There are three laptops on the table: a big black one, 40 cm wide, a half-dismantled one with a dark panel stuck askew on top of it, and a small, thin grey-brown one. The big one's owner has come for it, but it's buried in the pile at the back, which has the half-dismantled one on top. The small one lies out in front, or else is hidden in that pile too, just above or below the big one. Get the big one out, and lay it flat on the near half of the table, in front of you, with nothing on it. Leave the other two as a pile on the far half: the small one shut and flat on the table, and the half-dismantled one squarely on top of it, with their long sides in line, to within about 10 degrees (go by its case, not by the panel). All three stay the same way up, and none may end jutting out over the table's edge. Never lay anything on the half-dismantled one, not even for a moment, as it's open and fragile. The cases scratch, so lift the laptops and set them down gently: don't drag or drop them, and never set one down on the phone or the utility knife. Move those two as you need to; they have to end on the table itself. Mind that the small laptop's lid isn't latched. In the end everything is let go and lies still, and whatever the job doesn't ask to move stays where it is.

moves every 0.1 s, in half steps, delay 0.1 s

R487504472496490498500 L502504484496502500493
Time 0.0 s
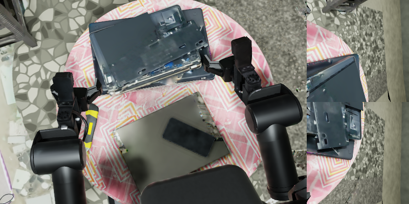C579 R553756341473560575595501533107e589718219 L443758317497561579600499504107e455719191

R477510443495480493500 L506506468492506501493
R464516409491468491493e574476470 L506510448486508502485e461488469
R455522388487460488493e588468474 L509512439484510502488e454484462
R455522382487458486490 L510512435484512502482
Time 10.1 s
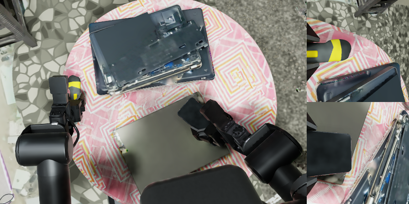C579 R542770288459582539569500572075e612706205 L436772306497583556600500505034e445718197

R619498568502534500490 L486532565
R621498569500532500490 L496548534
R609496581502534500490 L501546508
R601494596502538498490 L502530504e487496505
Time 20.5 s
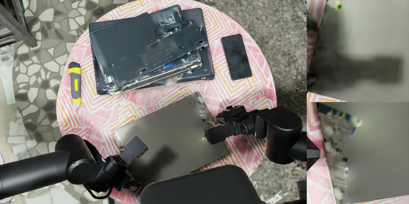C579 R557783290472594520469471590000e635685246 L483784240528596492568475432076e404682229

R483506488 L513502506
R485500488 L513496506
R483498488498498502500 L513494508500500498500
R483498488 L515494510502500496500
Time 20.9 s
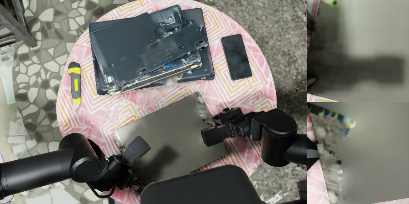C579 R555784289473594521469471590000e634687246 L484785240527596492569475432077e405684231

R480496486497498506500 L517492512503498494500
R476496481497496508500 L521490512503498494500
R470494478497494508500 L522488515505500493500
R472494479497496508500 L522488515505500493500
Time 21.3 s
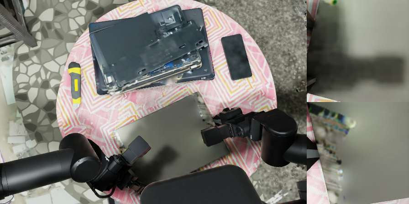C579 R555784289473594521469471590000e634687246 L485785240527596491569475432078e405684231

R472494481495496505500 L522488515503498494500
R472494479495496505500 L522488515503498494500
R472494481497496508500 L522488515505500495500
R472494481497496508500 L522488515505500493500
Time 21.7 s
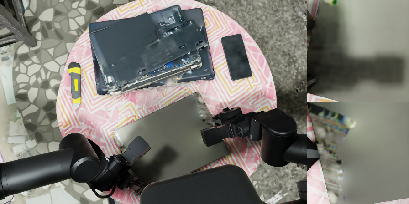C579 R555784288473594521469471591000e634688246 L485785240527596491569475432079e405684231

R472494481495496507500 L522488515503500492500
R472494481495496505500 L522488515503500494500
R472494481497494506500 L522488515503498494500
R472494481497494508500 L522488515505500495500
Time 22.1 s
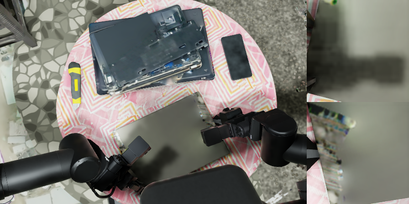C579 R555784288473594521469471591000e634687246 L485785240527596491569474432079e405684231

R472494481497496508500 L522488515505500495500
R472494481495496507500 L522488515505500493500
R457486475495494509500 L530480522509500493500
R441476469496492514500 L539474529515498492500
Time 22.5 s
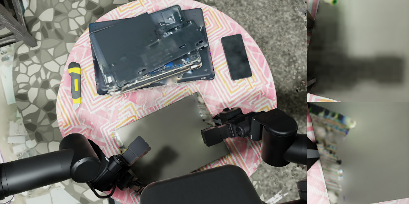C579 R555784288473594521469471590000e634687246 L484785240527596492568475431079e405684230

R441468469496492514500 L539466525511498491500
R443462467496492514500 L540458521507500489500
R451456468494492513500 L545450525507502489500
R460454467494492515500 L548446536507502489500
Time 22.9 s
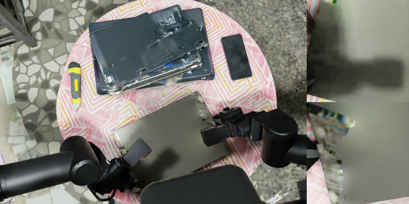C579 R554781289473594522469470590000e635686246 L485783240525597494569478431079e405684230

R482462468494496515500 L565454544507504489500
R498472470494500513500 L579464552509506489500
R511480471494502513500 L592470557507510489500
R514482469494502515500 L593474561507510491500
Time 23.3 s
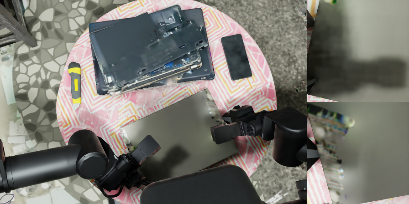C579 R563777290474594523473470592000e639678245 L492779242526596492566477428079e409685236

R519484472494502515500 L601474564507510489500
R519486472492504515500 L603474562507510489500
R519488472492504515500 L605472563507510489500
R517488476494504515500 L606472561507510489500
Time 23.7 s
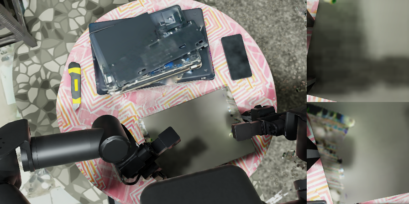C579 R578777291475594525481470593000e645666245 L504779249524596490559477423079e420688247

R515488478494504515500 L606470561508510487500
R513488477496504516500 L608470557506510487500
R500490480496504516500 L601470550505508489500
R488490479494502517500 L594470543504506486500
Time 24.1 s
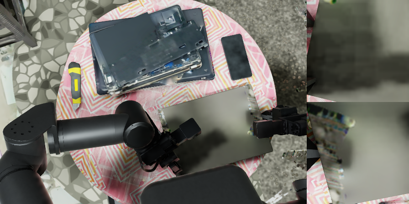C579 R594777291478594527489470595000e647656246 L516779256524597489552477418079e433690256

R468496478496500518500 L578476535504504486500
R458502481496498518500 L569482530506502487500
R442504479496496520500 L558486523503500488500
R432506480496494520500 L551488514503500488500
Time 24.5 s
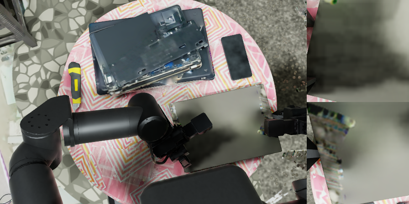C579 R602779291480594528492470595000e647653246 L523781261524596488550478416079e440690260

R426502479496494518500 L547484508503500488500
R428496479498496518500 L550480506502498486500
R430490482498496518500 L551474508502498486500
R430490482498494518500 L551472510502498486500
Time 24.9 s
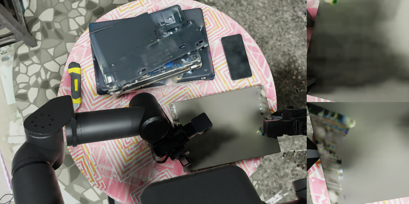C579 R602781291480594528492470595000e647655246 L522783261523597488549478416079e442691260

R430488482498494518500 L551472510502498486500
R430488482496494518500 L551472510504498486500
R430488482496494518500 L551472508504498486500
R429488484498496518500 L551470508502500486500
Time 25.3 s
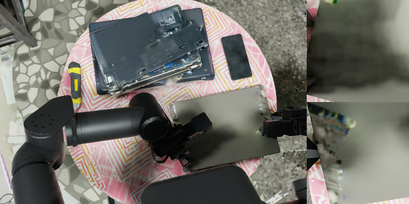C579 R602781291480594527492471595000e647655246 L522783261523597488550478416079e442691260

R429488486498496520500 L551470508502500486500
R429488484498494520500 L551470510504498486500e508504501
R427488483498494518500 L549472510504498486500e508504499
R428488481498494518500 L549470510502498486500
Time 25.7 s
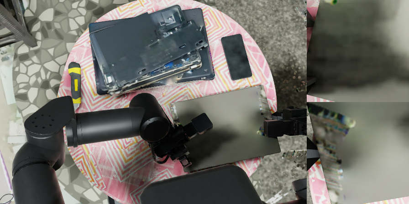C579 R602781291479594528492470595000e647656246 L523783261523597488549478416079e442691259

R439498485498496516500 L545480511501498488500
R449508488498496514500 L541492511501498488500
R465508490499496512500 L531494508503500490500
R479502491497498508500 L520492502501500494500
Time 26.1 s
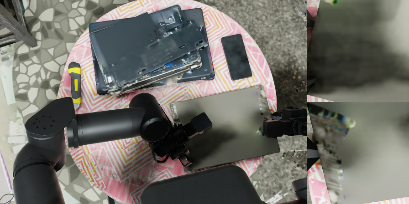C579 R603783291479594528492470595000e647657245 L523785261523597489550478416079e442692259

R498500498498500502500 L506494501500500498500
R518502504500502498500 L492498499500500500500
R526500505 L484496498
R530498504 L478496495
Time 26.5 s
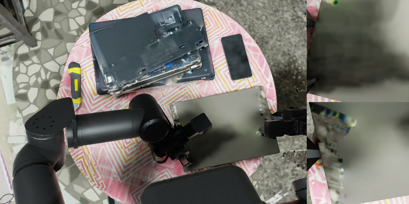C579 R604783291479594527493470595000e647656245 L522785261524596489550478416078e441692259

R518472500 L484466498
R508446499 L494436499
R500414500 L497402508
R498396500 L493382511
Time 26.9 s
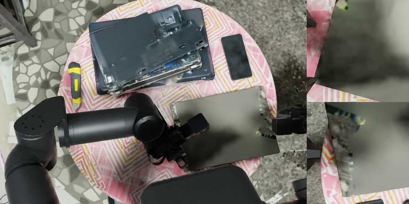C579 R607775292479594528494470595000e647648248 L520776259523597488550477416078e437688259

R474420529498492502514 L460414548510502501490
R449450556496488504508 L430454578518502502490
R430474580498488504511 L413482590518500504483
R425492590500486504506 L413492592518500504488
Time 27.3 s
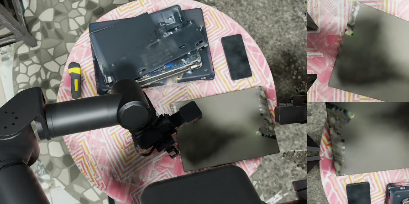C579 R601762299477595523488474596008e646639250 L510762270522597494549484414068e428679260

R423500592499488508511 L411496592517500506483
R425500594499490508509 L409496590517500506488
R423498594499490508513 L409498590517500506483
R420496595497490508509 L409498588515500506488
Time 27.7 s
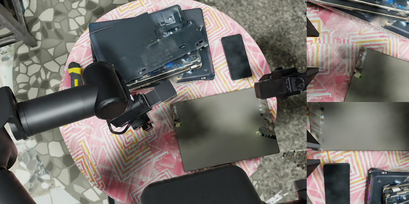C579 R586762315472595517478477595020e644662249 L492762289519598507549496413048e419672258

R422496596497490506512 L409498588515500506483
R421498593499490506509 L407498590517500506488
R421498591497488508513 L407500590517500506483
R423498592497488506509 L407500588515500506488
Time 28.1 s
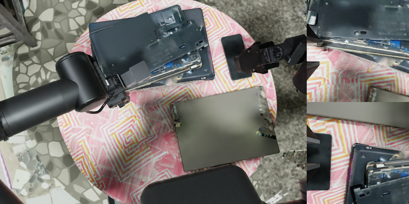C579 R570762333467594511471479593035e631683257 L474762307516597518548509412029e413666255

R425498592497488506513 L405500588515498506483
R423500590495488505509 L405500590517498506488
R436500579498490504510 L416500577513498506490
R444498568498492504506 L428500562512498503495
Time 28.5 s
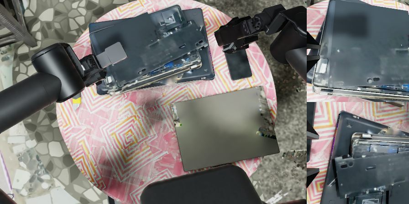C579 R555763351463593505463480591049e613690273 L457763325513595529547520414009e411663254

R464500548498494502506 L448498546510500503492
R474498533 L462500532506500503500
R490500515 L482498516
R496500504 L493498505
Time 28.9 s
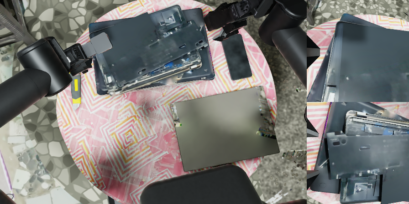C579 R548763360461592504461480590055e601689282 L447763334511593535546526415000e411663254

hold
L500496502
L500496502
hold
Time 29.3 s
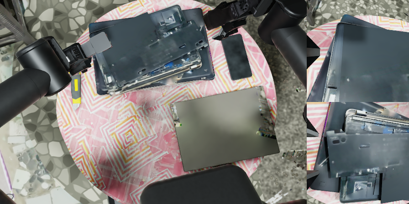C579 R548763360461592504461480590055e600689282 L447763334511593535546526415000e411663254

hold
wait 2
R498528500498498500500 L500530500
R496554502498496502500 L500560500
R496562500 L499574494498498502500
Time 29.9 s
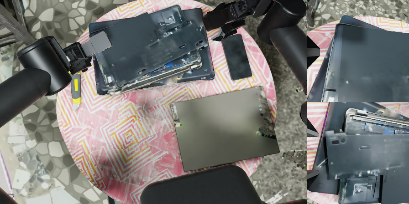C579 R547766360461592502459480589055e598689283 L447765335511593536546527416000e412664254

R500538502 L499550494
R500524502 L502532496
R500522502 L502528500
R492520497 L508524501
